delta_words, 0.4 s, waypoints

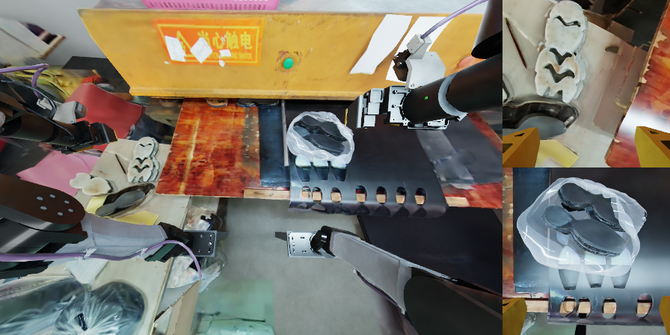R 277 248 226, 0 88 48, 100 1 -2, 93. L -484 380 255, -10 92 38, 94 -3 33, 64. Camera 704, 0 92 40, 100 0 0

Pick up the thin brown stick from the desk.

L left 119 down 68 away 26 tipaway 1 ccw 10 tipleft 1 close 12
